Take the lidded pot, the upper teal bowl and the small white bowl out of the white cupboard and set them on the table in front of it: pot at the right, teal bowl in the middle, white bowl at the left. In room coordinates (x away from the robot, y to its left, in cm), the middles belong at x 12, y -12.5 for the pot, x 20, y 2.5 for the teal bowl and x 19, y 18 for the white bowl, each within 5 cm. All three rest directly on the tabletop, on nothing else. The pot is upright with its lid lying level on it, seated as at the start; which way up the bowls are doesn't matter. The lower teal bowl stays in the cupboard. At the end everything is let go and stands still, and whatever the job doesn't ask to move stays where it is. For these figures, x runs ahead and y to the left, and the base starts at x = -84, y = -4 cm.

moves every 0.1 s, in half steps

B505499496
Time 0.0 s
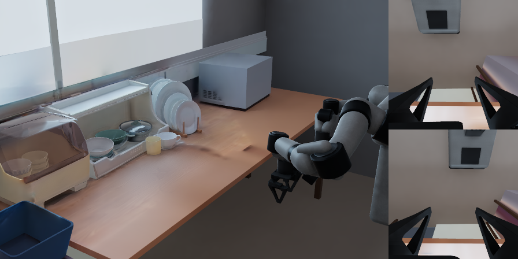C519 R631687678503600498444500417089e711627695 L580686606502600502444503417089e590614523

B510499498
B515499499
B518498500
B519498500
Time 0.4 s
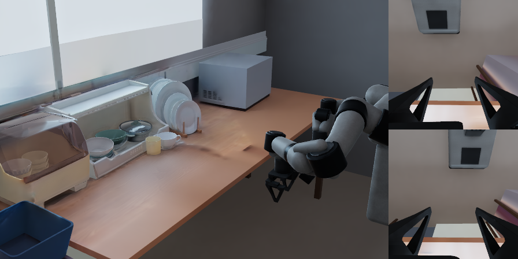C519 R628687680503600498444500417089e709627697 L577686608502600502444503417089e588614525

B519498499
B519498499
B519498500
B519498499
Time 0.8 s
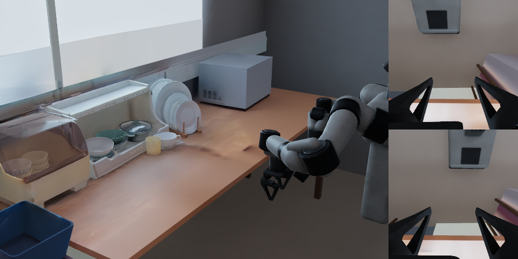C519 R625687683503600498444500417089e705627700 L574686610502600502444503417089e584614527

B519498499
B519498499
B519498499
B519497499
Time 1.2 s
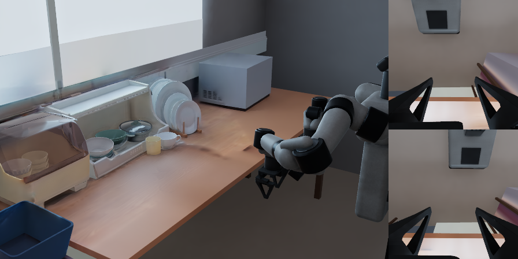C519 R621687686503600498444500417089e702627703 L570686613502600502444503417089e580614530

B519497499
B519497500
B518498500
B518498499
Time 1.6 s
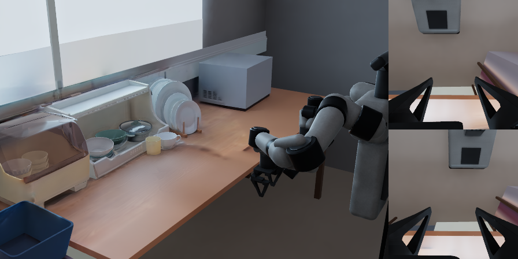C519 R617687689503600497444500417089e698627706 L566686617502600502444503417089e577614534

B518498499
B519498499
B519498499
B519498499
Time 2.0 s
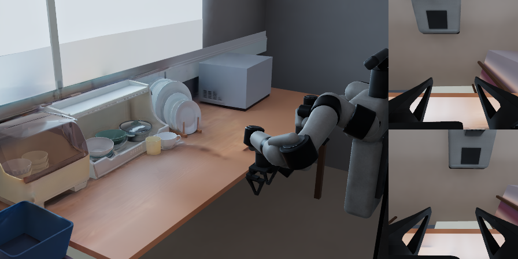C519 R613687692503600497444500417089e694627709 L562686620503600502444503417089e572614537

B519498499
B519498500
B519497500
B519497499
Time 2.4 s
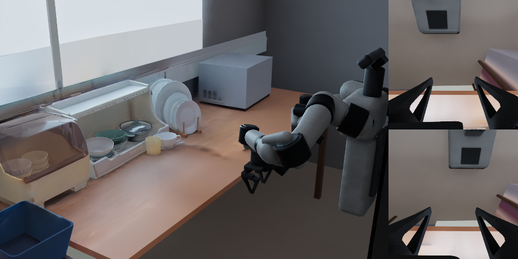C519 R609687695503600497444500417089e690627712 L558686623503600502444503417089e568614540

B519497499
B519498499
B519498499
B519498499
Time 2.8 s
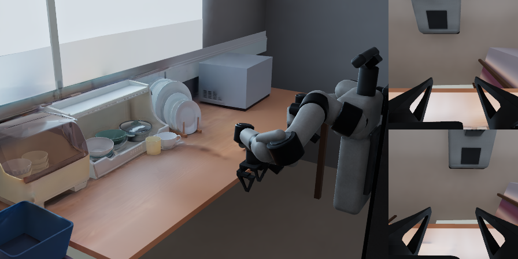C519 R606687699503600497444500417089e687627715 L555686626503600502444503417089e564614543

B519498500
B519498500
B519498499
B519498499
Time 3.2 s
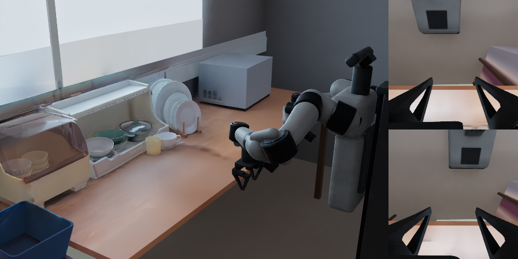C519 R602687702503600497444500417089e683627718 L551686629503600502444503417089e560614546

B519498499
B519498499
B519497499
B519497499
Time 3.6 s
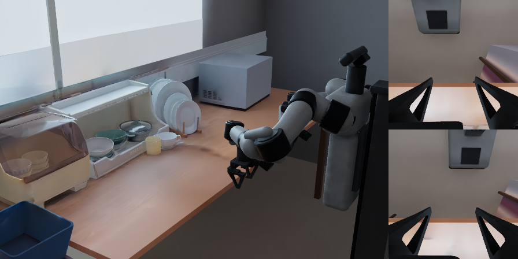C519 R599687704503600497443500418089e680627720 L547686632503600502443503418089e557614549

B518497499
B518498499
B518498499
B519498500
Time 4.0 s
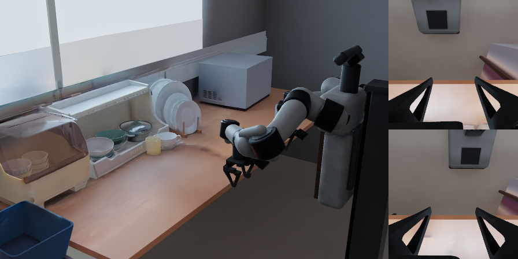C519 R595687707503600497443500418089e676627723 L544686635503600502443503418089e553614552

B519498500
B519498499
B519498499
B519498499
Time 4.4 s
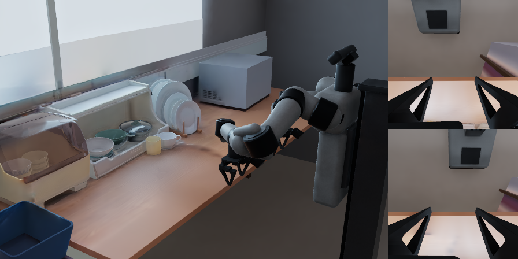C519 R591687711503600497443500418089e672627727 L540686639503600502443503418089e549614556

B519498499
B519497499
B519497500
B519497499
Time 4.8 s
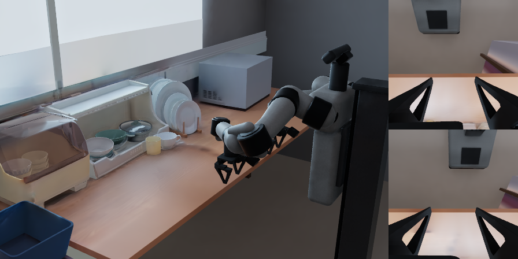C519 R587687714503600497443500418089e668627730 L536686642503600502443503418089e545614559

B519498499
B519498499
B519498499
B519498500
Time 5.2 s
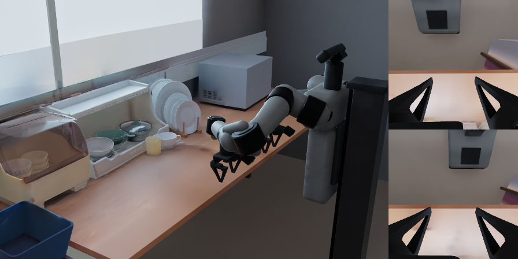C519 R584687717503600497443500418089e665627732 L533686645503600502443503418089e542614562

B519498499
B519498499
B519498499
B519498499
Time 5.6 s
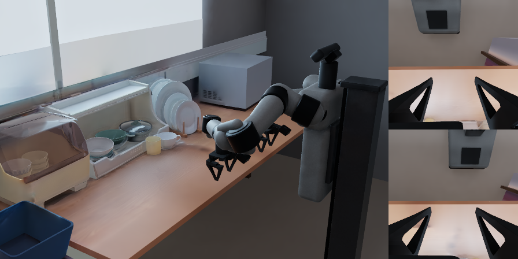C519 R580687720503600497443500418089e661627736 L528686648503600502443503418089e537614565

B519498499
B519497499
B519497500
B518497499
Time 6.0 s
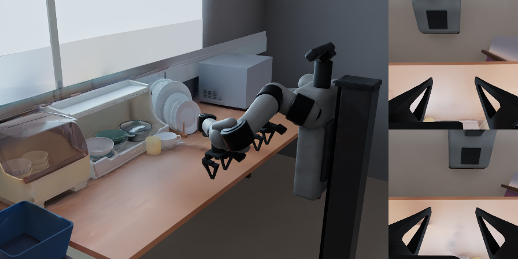C519 R576687723503600497443500418089e657627739 L525686652503600502443503418089e533614569

B518498499
B518498499
B519498499
B519498499
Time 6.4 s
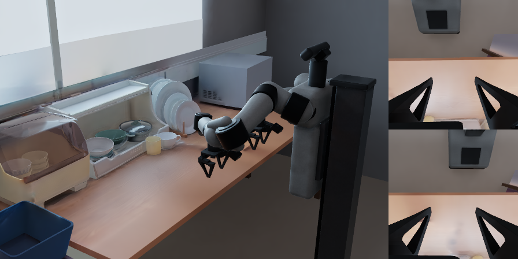C519 R573687726503600497443500418089e654627742 L521686655503600502443503418089e530614572

B519498500
B519498500
B519498499
B519498499
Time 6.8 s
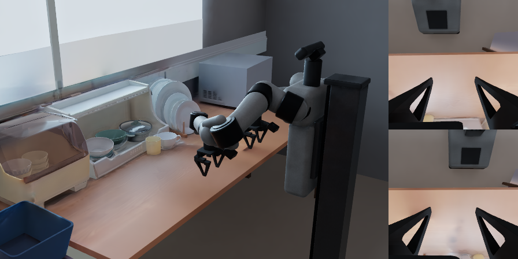C519 R569687729503600497443500418089e650627744 L518686657503600502443503418089e526614574

B519498499
B519497499
B519497499
B519497500
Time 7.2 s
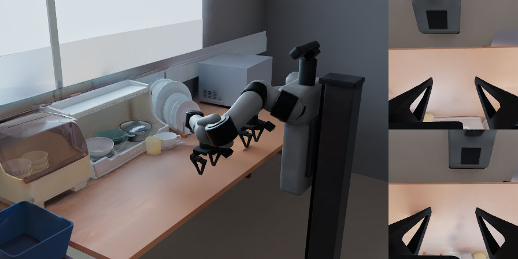C519 R565687733503600497442500418089e646627748 L513686661503600502443503418089e522614578

B519498499
B519498499
B519498499
B519498500
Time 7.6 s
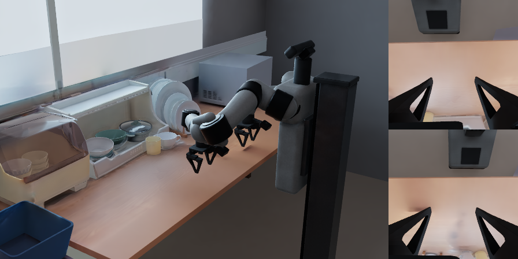C519 R562687736503600497442500418089e643627751 L510686664503600502442503418089e518614581

B519498499
B519498499
B519498499
B519498499
